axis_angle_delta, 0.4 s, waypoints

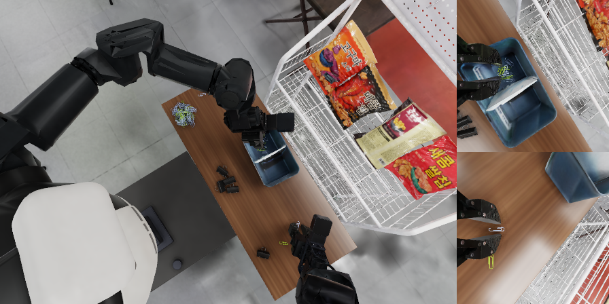R 460 -284 35, 28 25 -93, 65 -76 0, 21. L 516 39 112, 25 -19 -95, -62 -79 0, 20. Camera 303 -63 1002, 10 15 -98, 83 -56 0

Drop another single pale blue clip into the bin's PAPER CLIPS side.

right position: 0.0 0.0 -0.5; rotation: -0.20 0.34 -0.92 0.2; gripper: 0.0
left position: 1.2 4.8 4.5; rotation: 0.54 0.59 -0.60 11.4; gripper: 2.1
